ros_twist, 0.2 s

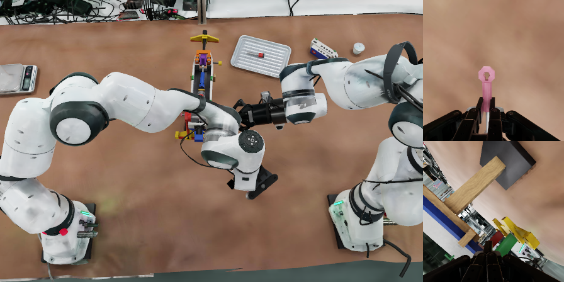R 303 -52 195, 8 93 -35, -72 -18 -67, 0. L 97 -111 90, 0 -2 -100, -60 80 -2, 14. Camera -271 20 1221, 43 -2 -90, -4 -100 0

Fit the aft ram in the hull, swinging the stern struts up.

right_twist: {linear: {x: 0.000, y: 0.000, z: 0.000}, angular: {x: 0.00, y: 0.01, z: -0.01}}
right_gripper: {position: 0.000}
left_twist: {linear: {x: -0.002, y: 0.004, z: 0.139}, angular: {x: 0.17, y: 0.31, z: 0.32}}
left_gripper: {position: 0.000}
